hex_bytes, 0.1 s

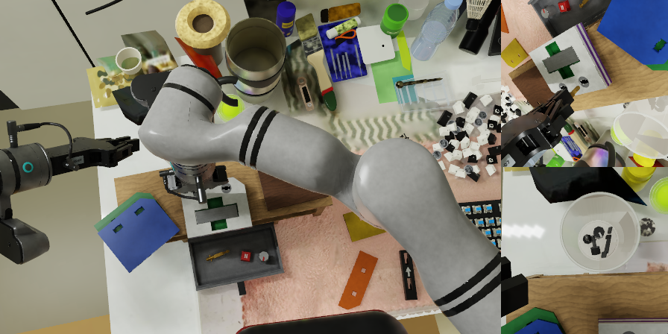R -80 823 196, -5 100 -1, 98 5 19, 5. L -181 768 249, 65 64 40, -76 54 37, 15. Camera 989, 0 96 27, 100 0 0

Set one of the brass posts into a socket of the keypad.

7F97FB8007FF80B7F3FFF800800800800800800C0D
